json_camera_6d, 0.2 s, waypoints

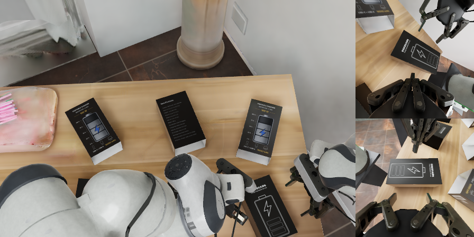R 331 230 1248, -42 56 71, -36 -83 43, 88. L 169 271 1217, 49 48 73, 61 41 -68, 0. Camera 1274, 0 -46 -89
{"right": {"position": [0.331, 0.230, 1.248], "rotation": [-0.832, 0.072, -0.549, -0.359, -0.826, 0.435], "gripper": 0.088}, "left": {"position": [0.169, 0.271, 1.217], "rotation": [0.625, -0.775, 0.092, 0.607, 0.410, -0.681], "gripper": 0.000}}

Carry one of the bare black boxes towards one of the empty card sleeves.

{"right": {"position": [0.315, 0.246, 1.269], "rotation": [-0.830, 0.048, -0.556, -0.343, -0.831, 0.439], "gripper": 0.088}, "left": {"position": [0.177, 0.280, 1.246], "rotation": [0.625, -0.775, 0.094, 0.609, 0.408, -0.681], "gripper": 0.000}}
